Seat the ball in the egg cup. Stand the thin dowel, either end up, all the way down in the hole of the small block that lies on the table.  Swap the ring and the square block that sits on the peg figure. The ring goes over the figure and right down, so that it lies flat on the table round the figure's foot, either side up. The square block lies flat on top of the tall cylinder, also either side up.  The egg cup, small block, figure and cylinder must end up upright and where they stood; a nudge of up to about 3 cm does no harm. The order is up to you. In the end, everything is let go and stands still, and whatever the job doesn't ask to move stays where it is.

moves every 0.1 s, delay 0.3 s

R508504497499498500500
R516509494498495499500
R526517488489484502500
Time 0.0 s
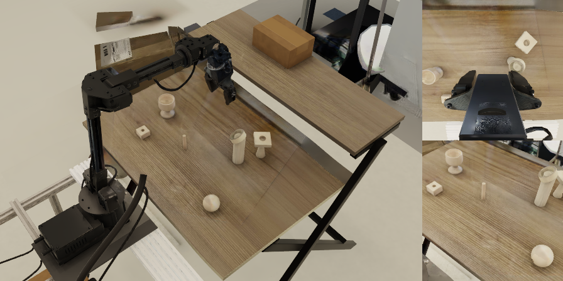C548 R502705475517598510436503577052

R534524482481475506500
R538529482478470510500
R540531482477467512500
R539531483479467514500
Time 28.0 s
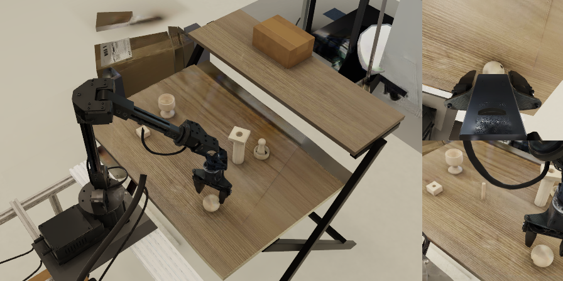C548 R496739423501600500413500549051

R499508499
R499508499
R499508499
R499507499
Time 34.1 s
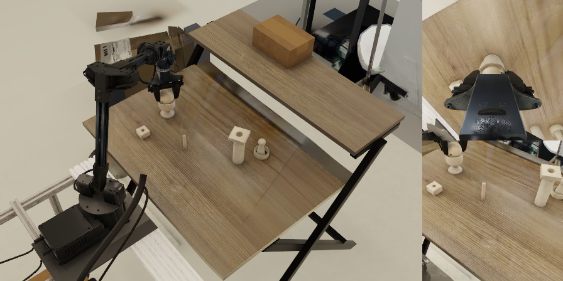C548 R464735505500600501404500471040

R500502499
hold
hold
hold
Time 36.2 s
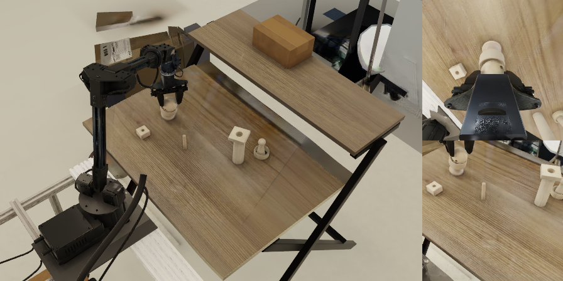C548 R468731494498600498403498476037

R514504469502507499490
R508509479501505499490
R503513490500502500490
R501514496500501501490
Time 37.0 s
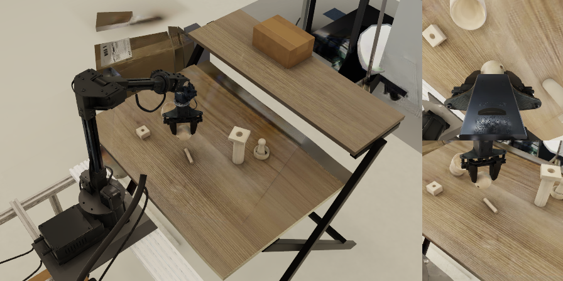C548 R477734472500600500400500492036

hold
hold
hold
hold
hold
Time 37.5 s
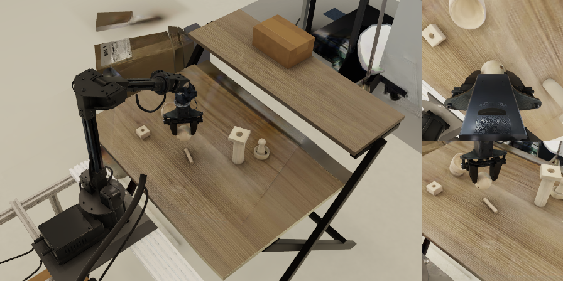C548 R478735472500600500400500492036

hold
R510499504500499500490
R519497508500498500490
R532501515
R545502523
R543508522
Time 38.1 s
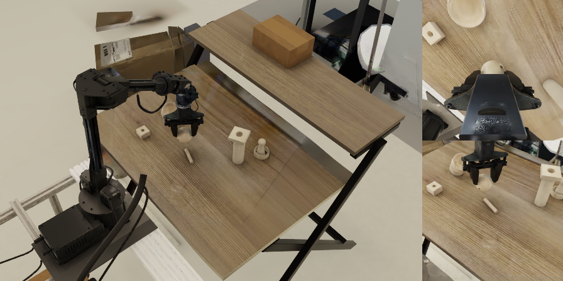C548 R479735472499600500400499491036

R535513518499502501490
R520514511
R509514506500501499490
R503508503
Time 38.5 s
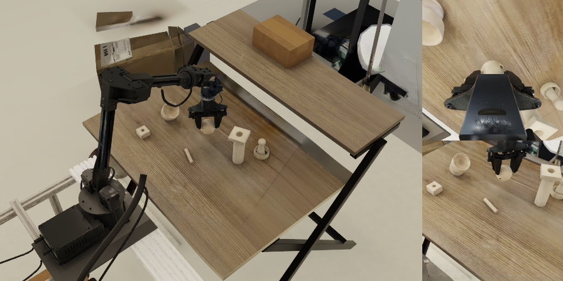C548 R495737480500600501400500491036

R502502501
hold
hold
R492494500500498500490
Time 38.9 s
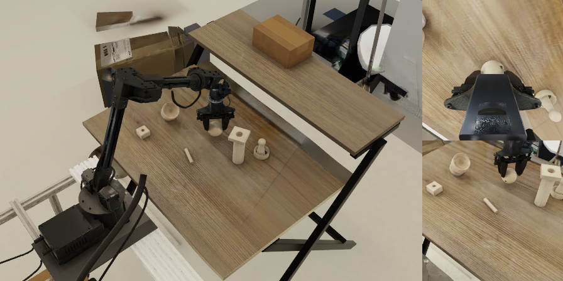C548 R498741482499600500400499492036

R483489499499495501490
R471490498500493500490
R462492497501491498490
R453495498502488498490
R450498497502487499490
R457499501501490499490
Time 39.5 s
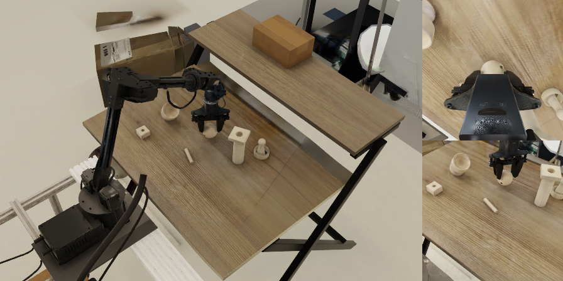C548 R493740480498600498401498488036

R465499507500493500490
R478498512500496500490
R489499514
R494498513
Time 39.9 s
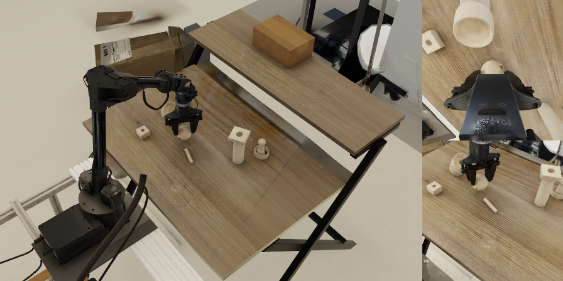C548 R474741480498600499404498473036

R494499510
R496496511
R496496510
R497496508499499499490
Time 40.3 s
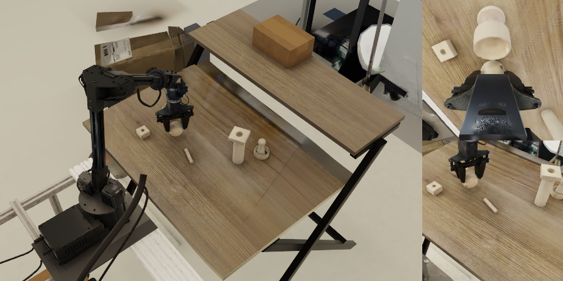C548 R471740483499600500404499472036

R499495507498498498490
R498494507
R497492507
R497488507501500499490
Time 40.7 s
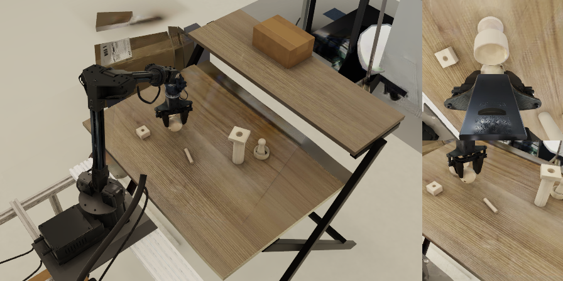C548 R471739486499600500404499471036

R498484507502500498490
R499482505
R498481504
R497478505
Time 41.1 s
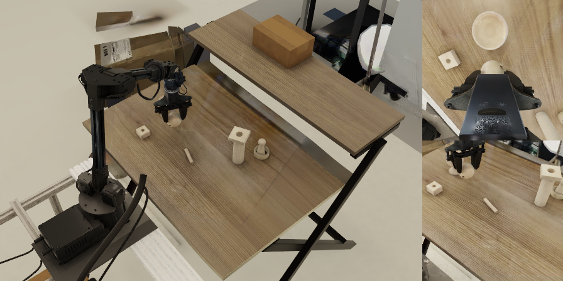C548 R470737488499600499404499471036

R496475507
R494481516500500499490
R492488522
R490495527
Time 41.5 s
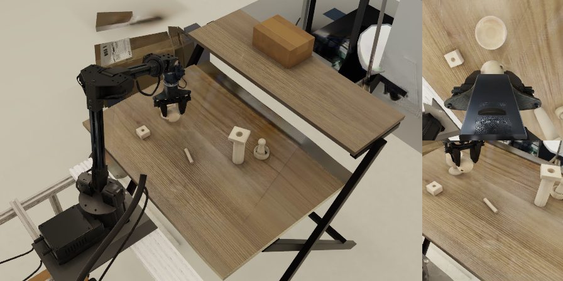C548 R469732489498600498404498471036

R489500528
R491504521
R494505513498498500490
R497503505
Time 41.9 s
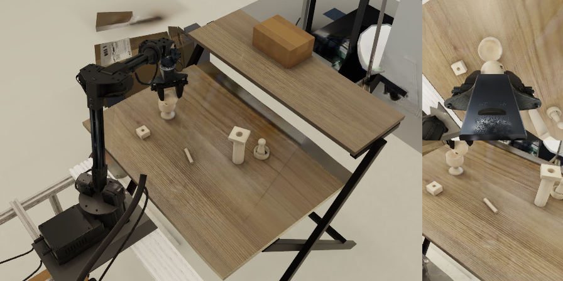C548 R467726498499600501404500472036

R499501502
hold
R499499501
R499498501
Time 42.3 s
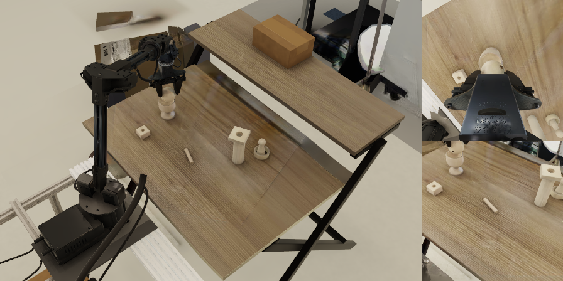C548 R466727502499600500404499471036

R499498501
hold
hold
hold
hold
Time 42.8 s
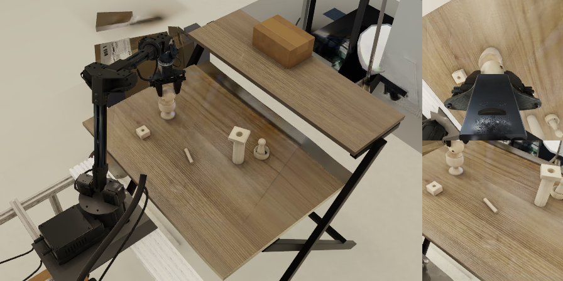C548 R466727502499600499405499470036

hold
R499503500
R497506499
R497507499
R497506499
R497506500
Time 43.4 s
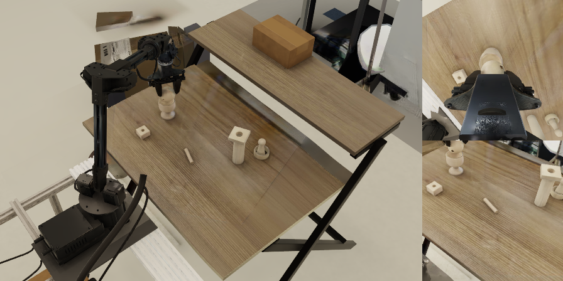C548 R465727502499600499405499470036

R497507501
R498508500
R499509500
R500508499
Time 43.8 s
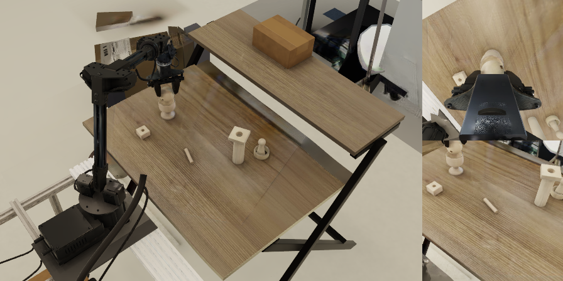C548 R465728503500600500405500470036

R500508499
R500508499
R500508499
R500508499
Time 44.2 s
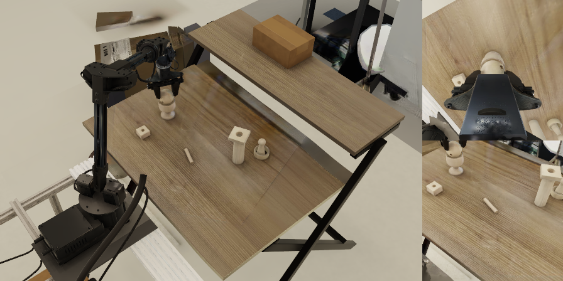C548 R464731503500600500405500470036

R500509499
R500507499
R500506499
R500505499
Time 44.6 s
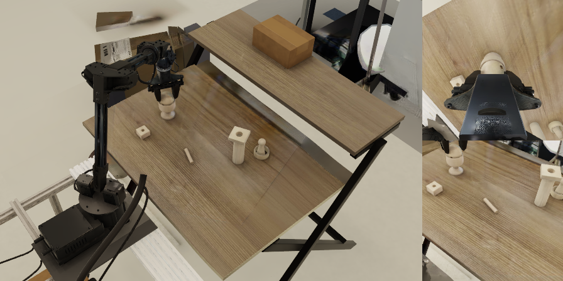C548 R464733503500600500405500470036

R500503499500500500516
R500502499500500500516
R500502499500500500511
R500502499
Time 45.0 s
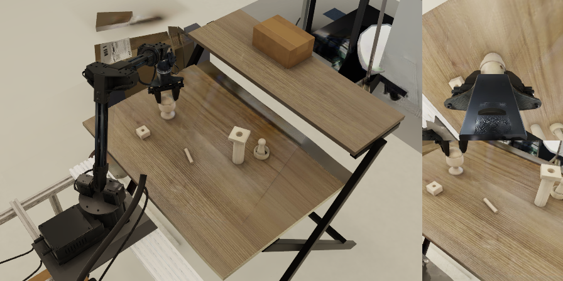C548 R464734503500600500405500470038

R500502499
hold
hold
hold
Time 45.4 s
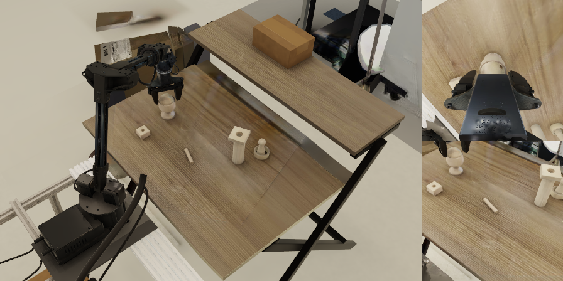C548 R464735503500600500405500470050

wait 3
R501489502501500499500
R503478504503500498500
R507473500502501498500
R509473496500503499500
R513482481495503498500
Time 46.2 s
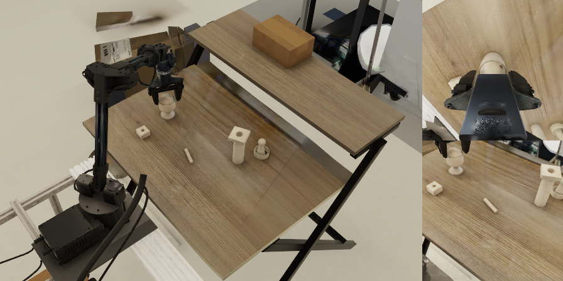C548 R464735503500600499405500470050

R514494466488502496500
R522506449474501492500
R526513439462499488500
R524517443461498488478
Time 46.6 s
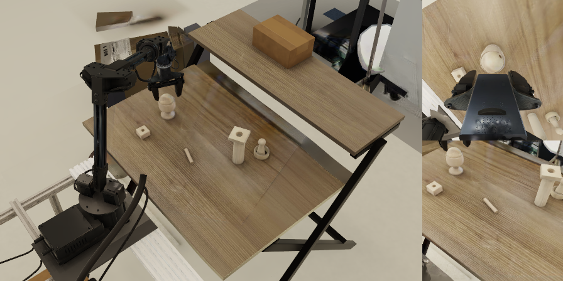C548 R466729499503600493405500470050

R522520446463498489478
R515526460475499494487
R510528473487500498500
R506521485494500500500
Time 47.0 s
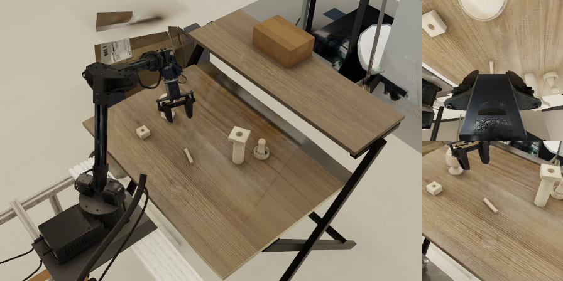C548 R476732477522584450406504466036

R502516492497500501500
R501507496
R501502497
R502500498
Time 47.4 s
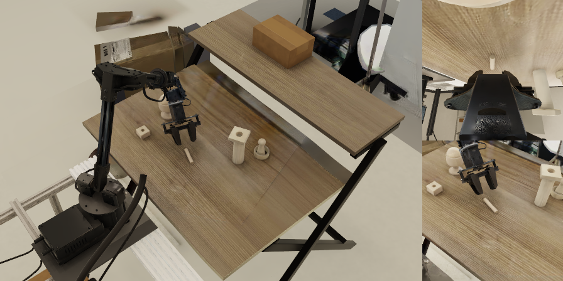C548 R479741468525572435407500464029

R502500499
R502500499
R501500499
hold
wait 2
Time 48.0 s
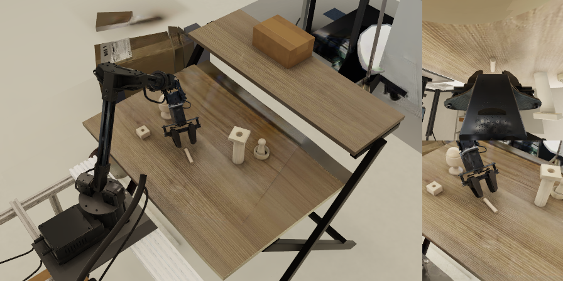C548 R479742467525571434407500464029

R502503498
R503505497501501499500
R503506497
R502503498
R501504498
R500506497
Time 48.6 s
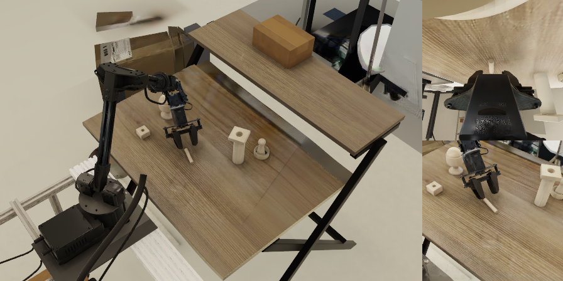C548 R480744466525572435406501465029

R499507497
R499507498499499501500
R499505499
R499504499
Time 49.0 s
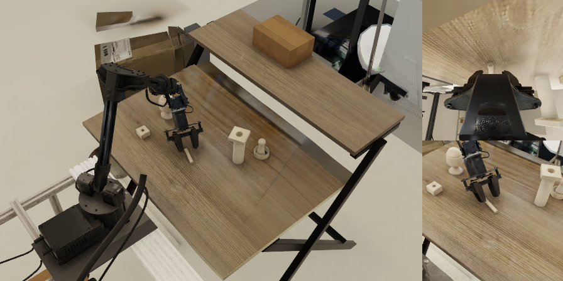C548 R481746466525572435406501465029

R500502499500499501471
R499501499500500501471
R499500500500500501485
R500500500500500501494
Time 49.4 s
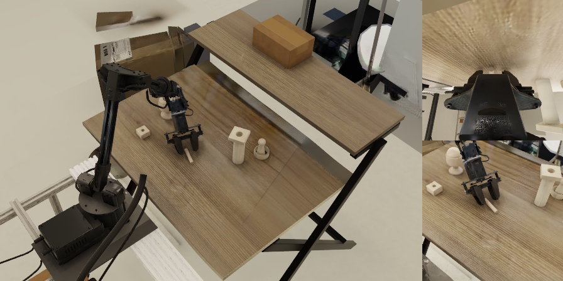C548 R481748465525571435407500465023

R500499500500500500494
R499500500500500500494
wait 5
R497490507502498502494
R495480514503497503494
R485474517513497508494
R475471517523497513494
R469469521534496516494
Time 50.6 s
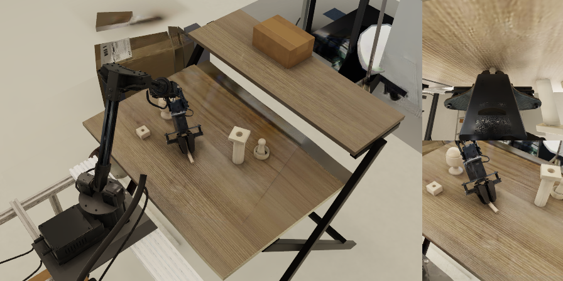C548 R480747465524571434407498464008

R467474521539495518494
R464476521540494517494
R462477522540494516494
R462480521537494515494
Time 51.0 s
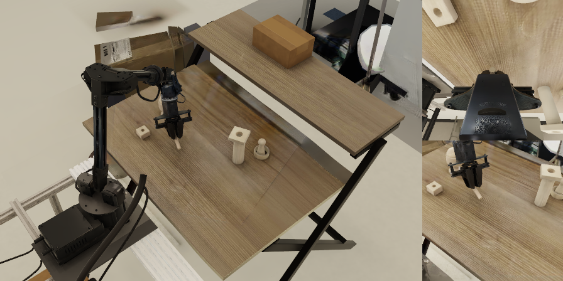C548 R468737474505595471410492457008

R463483519533494512494
R473495513520497507494
R482506507507499503494
R489510504502500502494
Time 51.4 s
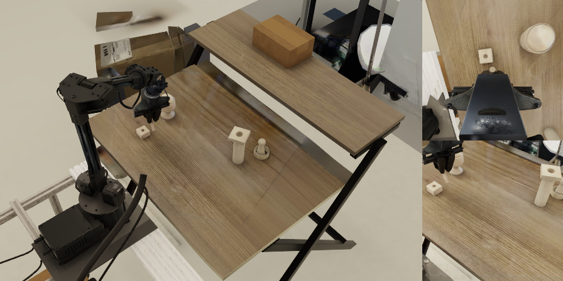C548 R454732482485597517415496448008

R495511501
R498506500
R498502500
R498499501
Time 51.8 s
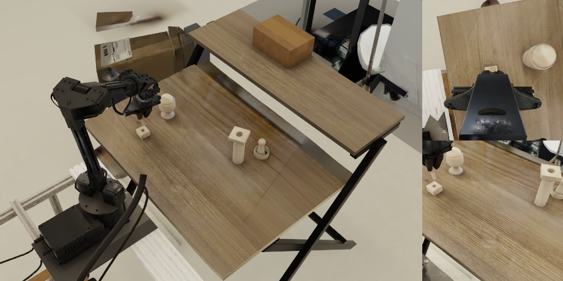C548 R449732485481593531414500449008

R498499501
R499500501
R498500501
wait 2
R497503501
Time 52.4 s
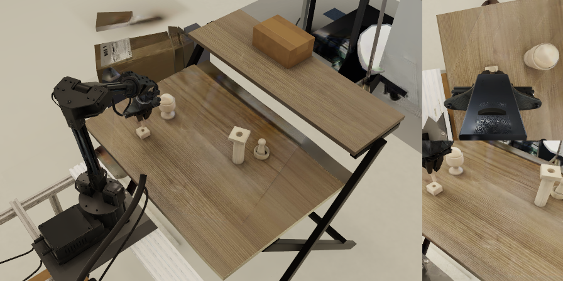C548 R448733485481593531414499448008

R496507501500497500494
R497509501
R499510500
R499508500500501500494
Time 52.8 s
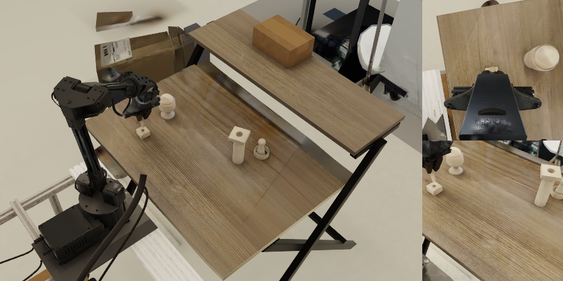C548 R448734485480593531415500447008

R499506500
R500502504
R501498507502500499494
R501497507
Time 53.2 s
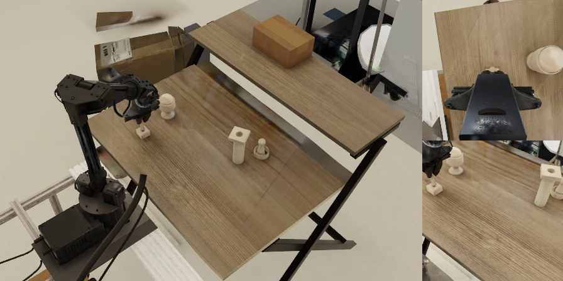C548 R447737486481593531415500447008

R500499505
R501501504
R502501499503501502494
R503500496506502504494
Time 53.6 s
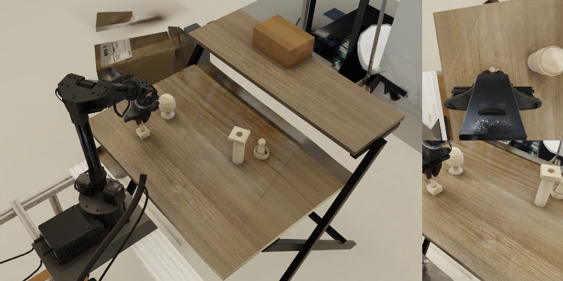C548 R447738486481593531415500447008

R505500494510503506494
R506500493513503508494
R506503492512503509494
R505505492511502510494
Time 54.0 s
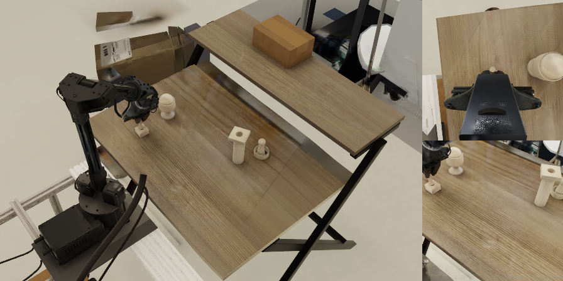C548 R446738487476589537417500445008

R505503494506502507494
R505502495507503506494
R504503495511502508494
R505507495506503506494
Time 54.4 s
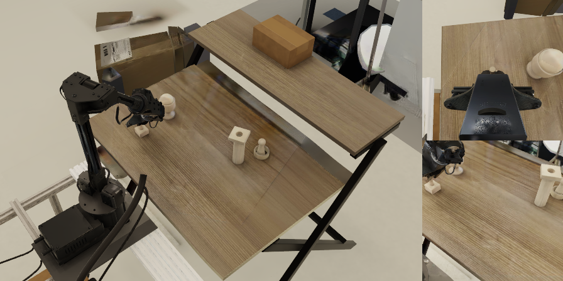C548 R447739486467578553416502446008

R506510496499504502494
R503506498
R502502498
R502500499
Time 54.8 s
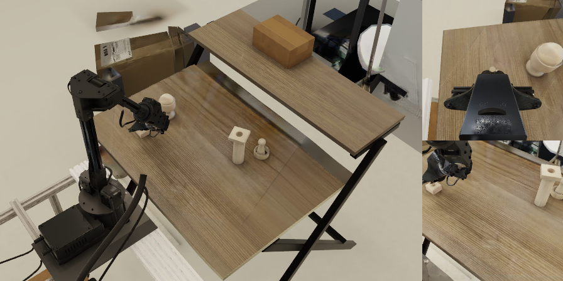C548 R448740484463570561415501447008

R502500499
R503500500
R502500500
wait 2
R501500500500501500516
R501500500500500500516
R500500500500500501511
hold
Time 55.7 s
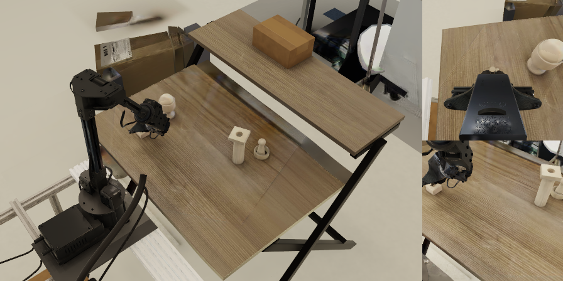C548 R449741484463570561415500448009

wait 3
R502491503501500499500
R503483506502500498500
R501472505497499496530
R496465502492498493530
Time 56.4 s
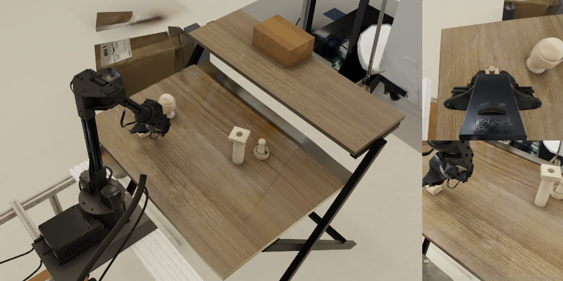C548 R449741484463570561414500449021

R499459503481497484518
R497472502484497486500
R498470504480497482500
R499468500467499479500
